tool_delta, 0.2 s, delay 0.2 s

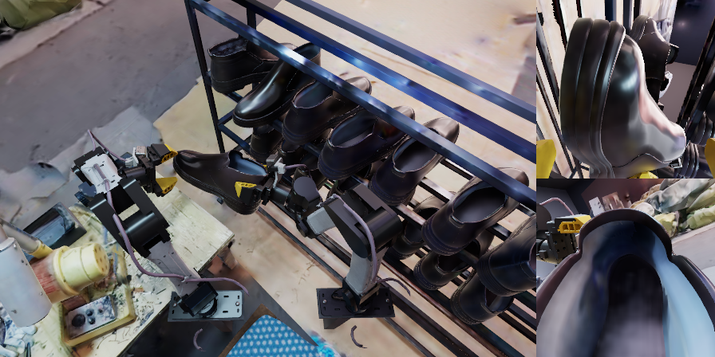R -69 749 470, -89 -8 44, 37 43 82, 90. L -282 734 498, 76 35 55, 21 -93 30, 94. Camera 934, -1 85 53, 100 1 0

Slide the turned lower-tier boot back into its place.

R519481532480510486459 L477526484502505516501
